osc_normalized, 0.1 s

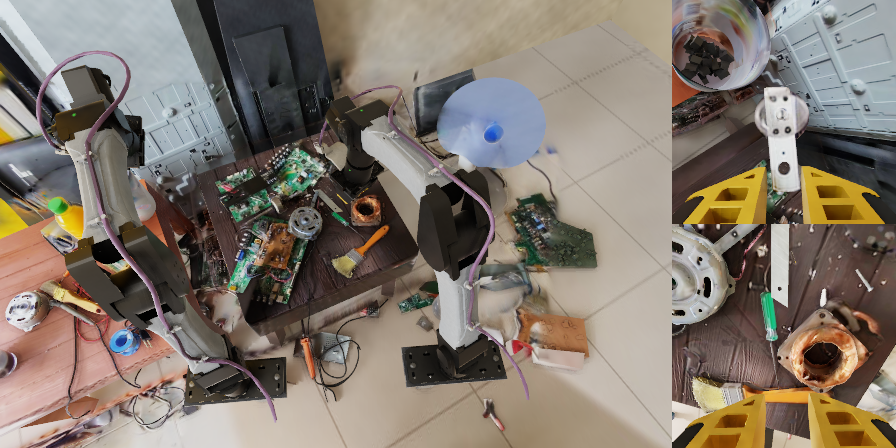R 368 -49 118, 3 9 -100, 62 -78 -5, 20. L 436 407 241, 50 29 -82, 86 -10 50, 14. Camera -97 14 843, 47 -2 -88, -8 -100 -2

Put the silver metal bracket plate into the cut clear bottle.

[0.008, 0.043, -0.056, -0.008, 0.025, 0.040, 0.59, 0.001, 0.070, 0.000, -0.019, -0.008, 0.051, 1.00]
